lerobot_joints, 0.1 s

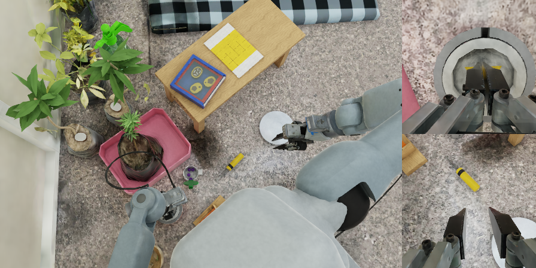R joints -33 -8 -74 108 37 19 -7, 160 -355 181, 33 47 -82, 82 -57 -1, 26. L joints 53 -64 27 -94 49 34 69, 242 31 44, -4 -14 -99, -96 29 0, 2. Camera 96 18 1436, 19 -16 -97, -65 -76 0
{"right_j1.pos": -32.9, "right_j2.pos": -8.4, "right_j3.pos": -74.2, "right_j4.pos": 107.8, "right_j5.pos": 36.9, "right_j6.pos": 18.6, "right_j7.pos": -7.3, "right_grip.pos": 26, "left_j1.pos": 52.8, "left_j2.pos": -64.1, "left_j3.pos": 27.4, "left_j4.pos": -94.3, "left_j5.pos": 49.3, "left_j6.pos": 34.0, "left_j7.pos": 69.4, "left_grip.pos": 2}

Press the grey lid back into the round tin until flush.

{"right_j1.pos": -32.9, "right_j2.pos": -8.4, "right_j3.pos": -74.2, "right_j4.pos": 107.8, "right_j5.pos": 36.9, "right_j6.pos": 18.6, "right_j7.pos": -7.3, "right_grip.pos": 25, "left_j1.pos": 52.8, "left_j2.pos": -64.2, "left_j3.pos": 27.4, "left_j4.pos": -94.3, "left_j5.pos": 49.4, "left_j6.pos": 34.0, "left_j7.pos": 69.5, "left_grip.pos": 3}
